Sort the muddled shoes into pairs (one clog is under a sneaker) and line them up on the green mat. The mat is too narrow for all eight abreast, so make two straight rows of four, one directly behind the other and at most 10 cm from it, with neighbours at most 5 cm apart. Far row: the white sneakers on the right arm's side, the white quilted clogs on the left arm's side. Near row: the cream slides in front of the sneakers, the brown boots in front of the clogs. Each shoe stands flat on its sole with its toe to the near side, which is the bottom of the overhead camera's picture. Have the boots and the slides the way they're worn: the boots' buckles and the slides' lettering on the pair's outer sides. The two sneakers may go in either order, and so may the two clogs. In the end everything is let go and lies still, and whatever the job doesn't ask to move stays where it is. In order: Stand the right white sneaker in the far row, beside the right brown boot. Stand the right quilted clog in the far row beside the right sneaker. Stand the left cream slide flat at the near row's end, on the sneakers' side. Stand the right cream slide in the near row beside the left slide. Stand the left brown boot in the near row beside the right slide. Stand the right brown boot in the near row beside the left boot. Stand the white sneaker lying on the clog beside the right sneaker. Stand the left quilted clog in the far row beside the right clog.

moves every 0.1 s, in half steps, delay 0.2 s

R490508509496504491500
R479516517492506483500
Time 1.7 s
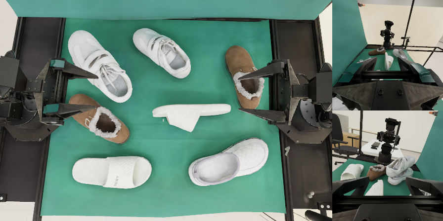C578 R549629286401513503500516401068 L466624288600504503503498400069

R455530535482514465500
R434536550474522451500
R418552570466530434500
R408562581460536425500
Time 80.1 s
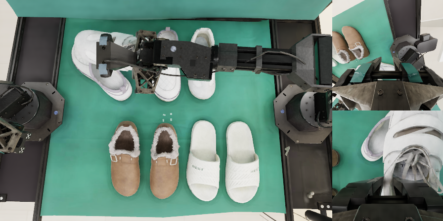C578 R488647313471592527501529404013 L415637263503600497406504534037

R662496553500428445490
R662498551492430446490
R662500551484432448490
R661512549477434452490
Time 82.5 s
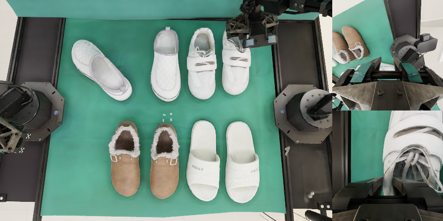C578 R577677350519597488598481504013 L415637263503600497406504534037

R516532472486504491490
R511524477488502492490
R507514484492502494490
R505512487493502495490
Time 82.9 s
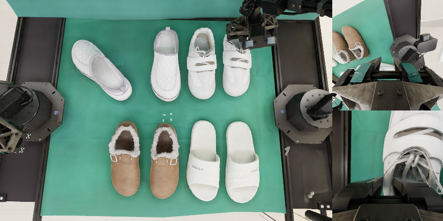C578 R578679349520597485598480504014 L415637263503600497406504534037

R505512487493502495490
R507512484493502495490
R507512484493502495518 L508506508502490500500
R505512485493502495518 L516508517502482500500
R504502489495500495514 L531520538502462500500
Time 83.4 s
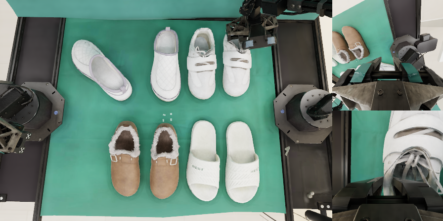C578 R578679348521597484598480504015 L415637263503600497406504534037

R498488498 L542532558504448501500
R491466506 L551544581506432501500
R483446514 L555552596507422503500
R477426516 L560558607507420505500
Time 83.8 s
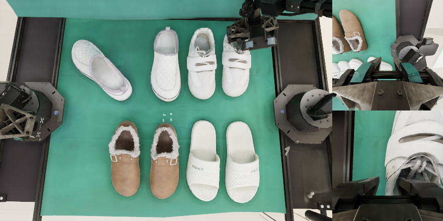C578 R579680346523595480597477504030 L421640270505600499401505510037

R476412514 L561560613507420505500
R479412497508500506500 L562560617507428505500
R479420482510500508500 L563562621507436505500
R478428456515498511500 L557562614505448505500
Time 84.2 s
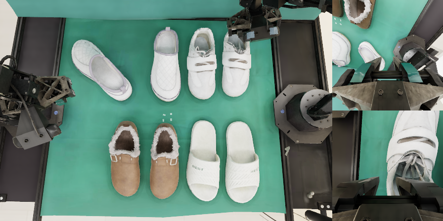C578 R577670348524595479597476504030 L432649288502600504407503462037

R476436434517498512500 L555558606505456505500
R476440403520494516500 L546554582502470502500
R477442384521492518500 L537552563504480499500
R477442372519488522507 L523546536502490500500
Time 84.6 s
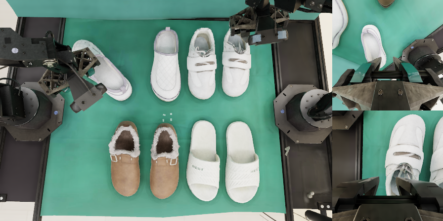C578 R574658339520597487598481503030 L441660307496600506424501435037

R477444366518486525507 L513538520
R482450379512486524500 L506524509
R486456393509484522500 L498512502
R493470424504488518500 L496504501
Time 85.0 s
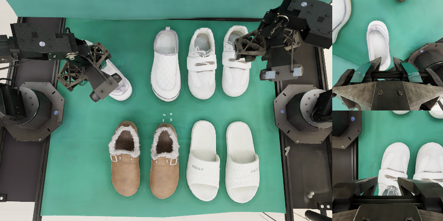C578 R571649317508600499599492507037 L446668313495600507428501430037

R494480446503490512500 L494500499
R494490473501496506500 L494500499
R495496489 L494500499
R497498497 L496500499
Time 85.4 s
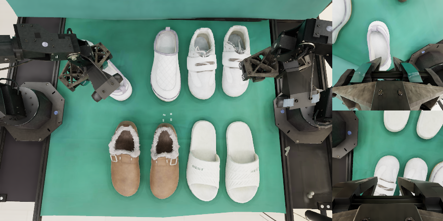C578 R569644305498600502599501515037 L446669313495600507428501430037

hold
hold
hold
hold
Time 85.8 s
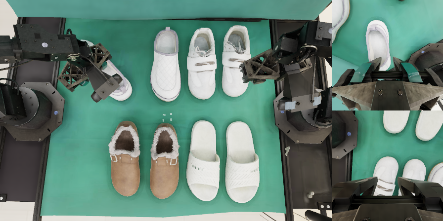C578 R569643304498600503599502515037 L446670313495600507428501430037

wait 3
L500504500
L500510502
L498522502
L498532502
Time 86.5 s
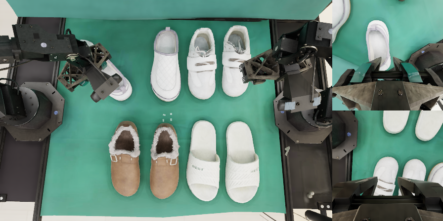C578 R569643304498600503599502515037 L445669313495600507428501430037

L497544503
L495548503
L493550504
L495546503
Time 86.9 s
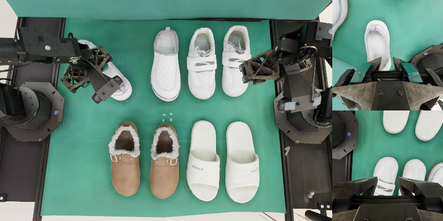C578 R569643304498600503599502515037 L445674314496600507428502431037

L494538501
L496530501
L496520501
L496512501
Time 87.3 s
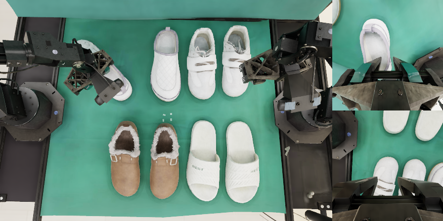C578 R569643304498600503599502515037 L445680314496600507428502431037

L496508501
L496506501
L496506499500498502463
L496506499500498502463
